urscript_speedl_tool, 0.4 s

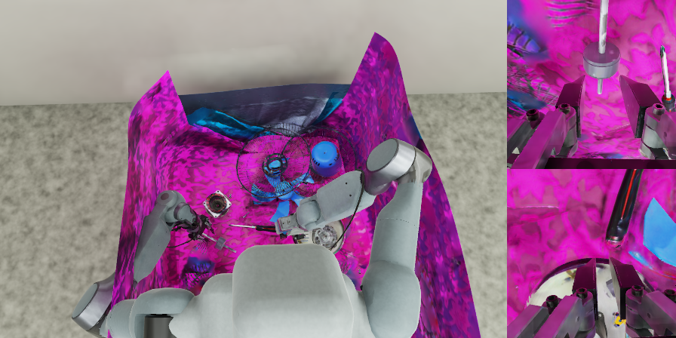R 136 1493 246, -14 99 -1, -22 -2 97, 13. L -157 1486 225, 33 93 -18, 47 0 88, 29. Camera 1583, 0 95 31, 100 0 0

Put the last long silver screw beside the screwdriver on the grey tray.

speedl(in_tool([0.109, 0.089, 0.011, -0.01, 0.00, -0.35]), a=5) # right
rq_move(221) # right
speedl(in_tool([0.000, 0.000, 0.000, 0.00, 0.00, 0.00]), a=5) # left
rq_move(180) # left
